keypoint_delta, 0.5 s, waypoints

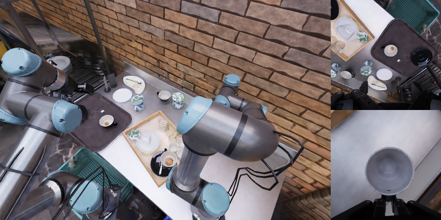R 353 842 604, 8 100 -1, 0 1 100, 14. L -364 526 506, 3 87 49, -100 2 3, 88. Camera 958, 0 79 62, 100 -1 0

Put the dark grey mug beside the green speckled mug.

R501495501499500513499500486
